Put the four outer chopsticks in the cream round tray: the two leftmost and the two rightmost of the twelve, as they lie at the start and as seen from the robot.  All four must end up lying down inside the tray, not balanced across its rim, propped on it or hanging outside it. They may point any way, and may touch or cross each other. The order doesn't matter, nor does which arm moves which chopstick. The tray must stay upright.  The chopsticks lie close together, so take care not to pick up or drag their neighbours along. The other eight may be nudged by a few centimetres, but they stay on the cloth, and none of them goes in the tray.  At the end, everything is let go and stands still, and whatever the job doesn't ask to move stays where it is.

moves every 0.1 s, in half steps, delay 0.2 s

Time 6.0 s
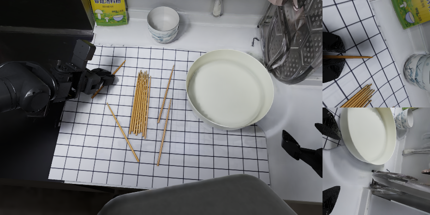C568 R600662303485557581598497520093e580655186 L458691358539574555582500442010e397587268

L498466496498500502495
L518444497500500500495
L538432497502500500495
L571442488502502500495
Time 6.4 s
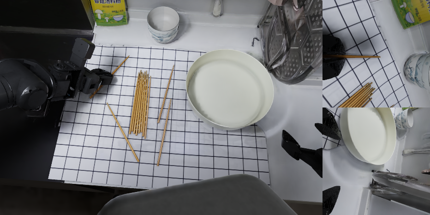C568 R600662303485557581598497520093e580655186 L460685357538575554582500443006e397584267

L595454482502504498504
L616462472500506498500
L622462472500506500500
L628460471502508500500
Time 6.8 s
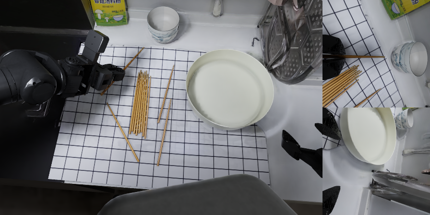C568 R600662303485557581598497520093e580655186 L475677354538575554582500442006e400580270

L626460471502508500500
L624464470
L626462471500506498500
L628472469500506498500
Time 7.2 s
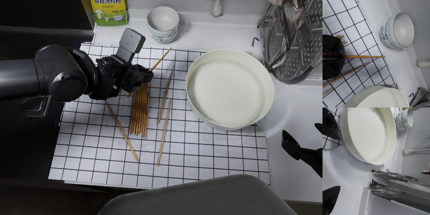C568 R600662303485557581598497520093e580655186 L500669348540575554580501440006e410578278

L628482471502506500500
L630492469500506500500
L628496471
L628498473500506500500
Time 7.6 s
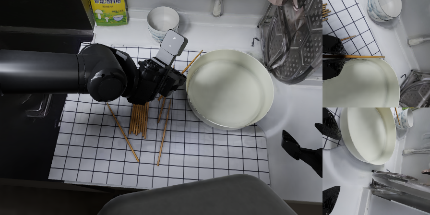C568 R600662303485557581598497520093e580655186 L526666342542575552578500437006e426578286

L628500471500506500500
L614500474
L604500475502504498500
L581498481
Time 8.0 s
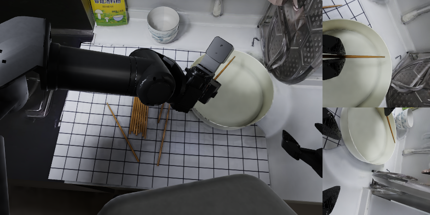C568 R600662303485557581598497520093e580655186 L553666336543574551576500435006e447581290

L559498487
L530498496e522518500
L510500499e504516500
hold
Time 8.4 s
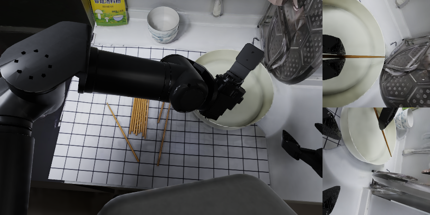C568 R600662303485557581598497520093e580655186 L563665334545574551575500434006e456583291

L496500502
L496498502
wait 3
L496514500
L496528500500502502500
L494550499
